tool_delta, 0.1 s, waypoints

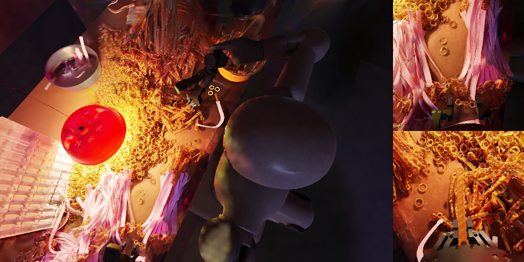R -30 837 441, -42 85 -30, -58 0 82, 13. L -255 829 -168, 11 82 56, 98 0 -20, 35. Camera 1014, 0 94 34, 100 0 0

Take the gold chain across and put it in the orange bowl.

R471513483502500498487 L500500500500500499501
